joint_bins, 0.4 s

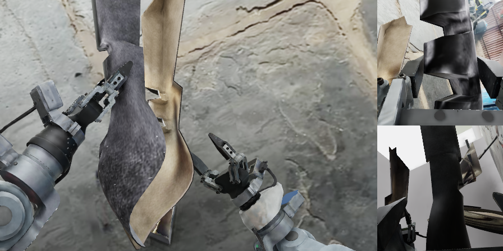R joints -66 57 -23 82 130 -6 -53, 413 -37 298, 81 53 26, 1 43 -90, 101. L joints 18 -13 35 -128 -133 -5 -6, 486 77 536, 71 -66 -23, -17 -48 86, 57. Camera 102 38 1428, 29 -5 -95, -18 -98 0

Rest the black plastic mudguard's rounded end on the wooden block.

146 141 128 119 130 125 141 233 128 128 128 128 128 128 128 39
